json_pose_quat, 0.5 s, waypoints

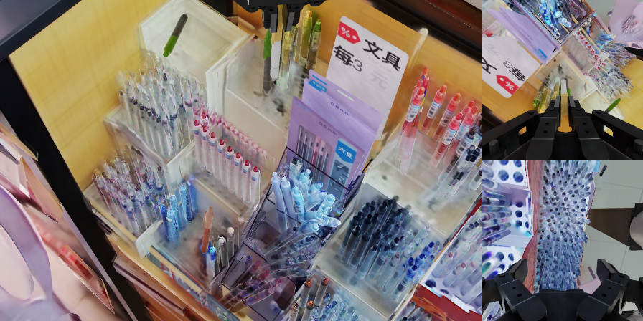R 324 -236 294, -3 2 -100, -100 3 4, 85. L 503 164 429, 10 9 -99, -60 80 1, 8. Camera 115 -21 914, 41 25 -88, 50 -86 -1
{"right": {"position": [0.324, -0.236, 0.294], "rotation": [0.006, 0.695, -0.719, -0.018], "gripper": 0.085}, "left": {"position": [0.503, 0.164, 0.429], "rotation": [0.063, -0.317, 0.946, 0.024], "gripper": 0.008}}

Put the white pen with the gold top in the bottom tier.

{"left": {"position": [0.502, 0.163, 0.435], "rotation": [0.062, -0.310, 0.948, 0.023], "gripper": 0.000}}
